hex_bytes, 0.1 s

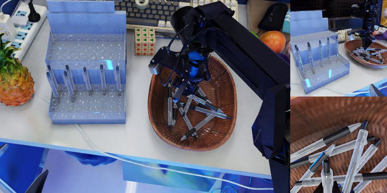R 131 666 456, -2 100 2, 50 0 87, 10. L -195 539 211, 52 2 85, 85 1 -52, 88. Camera 724, 3 83 55, 100 -4 0

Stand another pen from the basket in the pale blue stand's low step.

7E27F07647B9882834FFF800800800800800800000
